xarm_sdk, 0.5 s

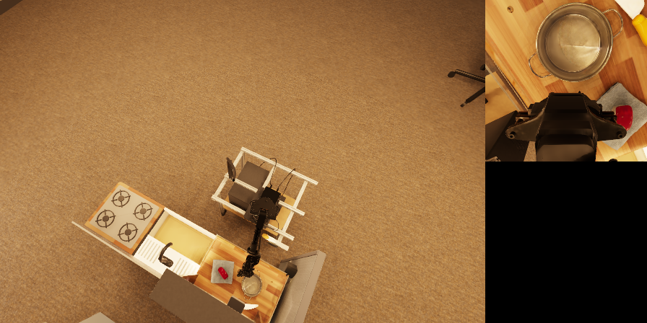R 272 48 55, 4 -4 -100, 89 -44 5, 27. Camera 331 63 1338, -39 -21 -90, -47 88 0
arm.set_servo_cartesian([271.7, 48.5, 55.2, 177.0, 0.9, 63.5])
arm.set_gripper_position(490)

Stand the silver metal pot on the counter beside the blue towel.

arm.set_servo_cartesian([277.0, 107.2, 61.1, 172.2, -0.1, 54.0])
arm.set_gripper_position(497)
